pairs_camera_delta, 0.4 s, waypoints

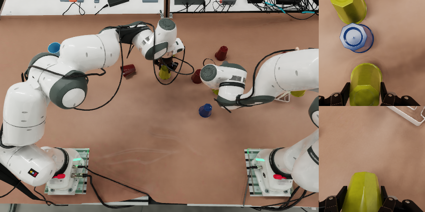R 351 -111 1076, 45 6 89, 48 82 -30, 62. L 32 -209 1096, 1 33 94, 91 38 -14, 56. Camera 1048, -2 -33 -94

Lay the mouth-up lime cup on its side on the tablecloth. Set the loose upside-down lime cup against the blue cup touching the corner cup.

R: position x=-2 y=-4 z=+6 rotation rx=+0.4 ry=+0.7 rz=+0.0 grip=-39 | L: position x=+0 y=+1 z=-4 rotation rx=-0.2 ry=+0.3 rz=+0.2 grip=-40
